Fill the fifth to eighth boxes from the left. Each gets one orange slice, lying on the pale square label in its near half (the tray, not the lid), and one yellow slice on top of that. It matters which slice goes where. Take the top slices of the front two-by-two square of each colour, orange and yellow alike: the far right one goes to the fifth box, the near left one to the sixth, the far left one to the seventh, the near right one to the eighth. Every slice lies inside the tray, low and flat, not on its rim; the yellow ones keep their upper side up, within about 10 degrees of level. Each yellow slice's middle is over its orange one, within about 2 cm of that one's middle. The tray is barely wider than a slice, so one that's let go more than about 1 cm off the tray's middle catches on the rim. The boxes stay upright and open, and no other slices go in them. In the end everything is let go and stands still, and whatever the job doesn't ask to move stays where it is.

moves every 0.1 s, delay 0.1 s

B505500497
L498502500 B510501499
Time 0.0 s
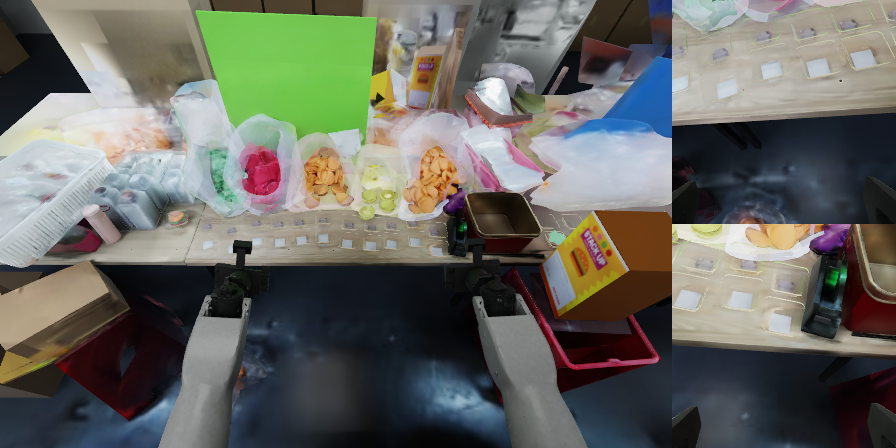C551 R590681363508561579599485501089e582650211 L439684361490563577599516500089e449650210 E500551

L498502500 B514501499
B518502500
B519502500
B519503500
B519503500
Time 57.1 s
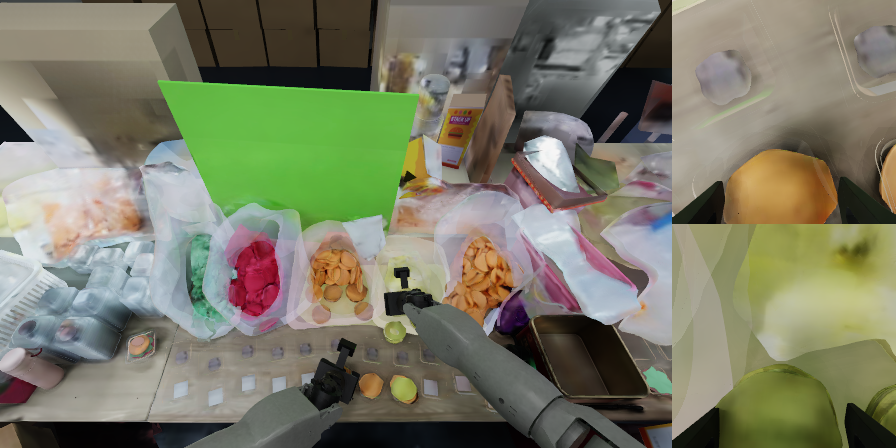C551 R551731357492587549599502512064e602642242 L506728303518587546592502460060e414640219 E500551

R500500500500500500495
R500500500500500500495
R500500500500500500495
R500500500500500500495
R500500500500500500495
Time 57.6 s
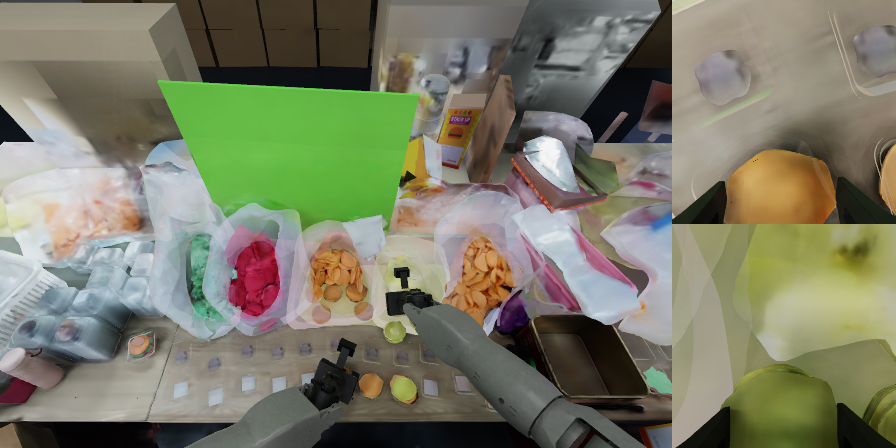C551 R551731357492587549599502512054e602642242 L506728303518587546592502460059e414640219 E500551

R500500500500500500495
R500500500500500500495
R500500500500500500495
R500501500500500500509
hold
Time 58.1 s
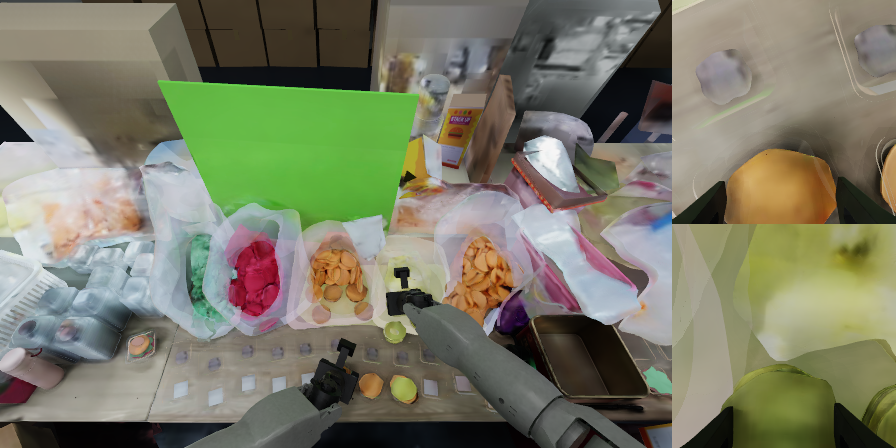C551 R551731357492587549599502512052e602642242 L506728303518587546592502460059e414639219 E500551

hold
hold
R500493500 L500492500
R500486499 L500483500
R498473497 L498472507500500500524
R499465494500499500500 L497466515500500500524
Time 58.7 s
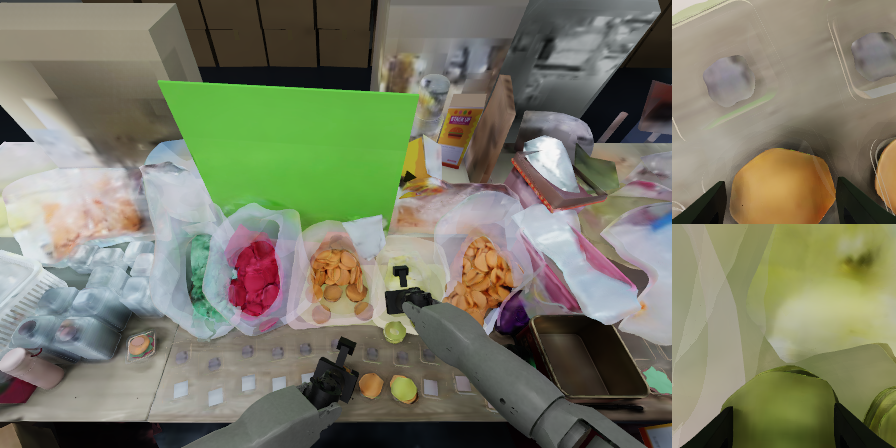C551 R550727358492587549599502512052e603642240 L505724304518587546592502460064e413639220 E500551

R492472475500495500500 L492476536501501501514
R485484456500491500500 L489488555
R480498440499490500500 L491494570501501501500
R477506433498490499500 L496495573
R478506435498490499500 L513495568
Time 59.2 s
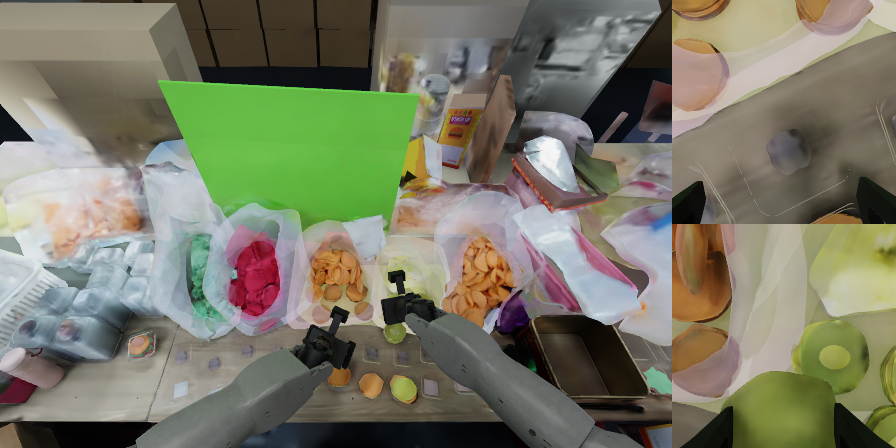C551 R542716342485586549597503523052e612641231 L501717324518587546591503458082e413637230 E500551

R477503438499490499500e519495473 L522496564501501499500
R477501440500490500500 L531497560
R479501442500490500500 L535497559501502500500
R481500447500492500500 L537500553
R482502449500493499500 L537502549
